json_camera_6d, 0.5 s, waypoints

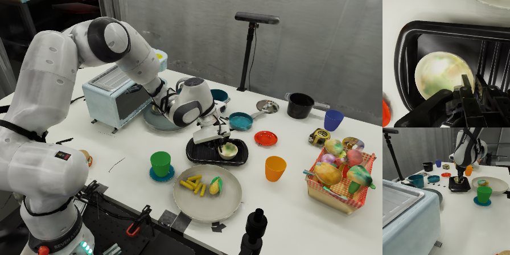R 113 91 1218, 30 73 61, -95 23 19, 13. Camera 891, 0 -76 -64
{"arm": {"position": [0.113, 0.091, 1.218], "rotation": [-0.003, 0.644, -0.765, -0.954, 0.227, 0.194], "gripper": 0.013}}

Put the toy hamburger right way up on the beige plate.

{"arm": {"position": [0.111, 0.089, 1.217], "rotation": [0.006, 0.644, -0.765, -0.955, 0.232, 0.188], "gripper": 0.022}}
